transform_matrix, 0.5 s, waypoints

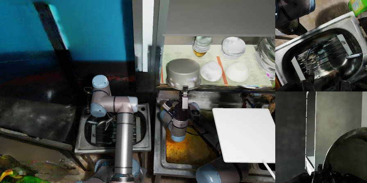R 295 131 608, 33 12 94, 89 30 -35, 12. L 218 526 287, 6 2 -100, 7 100 3, 44. Camera -303 106 1340, 55 24 -80, 37 -93 -2
right matrix: 0.320 0.888 0.331 0.295 -0.947 0.298 0.116 0.131 0.004 -0.351 0.936 0.608; gripper: 0.012
left matrix: -0.996 0.068 0.064 0.218 0.069 0.997 0.024 0.526 -0.062 0.029 -0.998 0.287; gripper: 0.044

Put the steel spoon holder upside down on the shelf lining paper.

right matrix: 0.320 0.887 0.333 0.300 -0.947 0.297 0.118 0.132 0.006 -0.353 0.935 0.575; gripper: 0.000
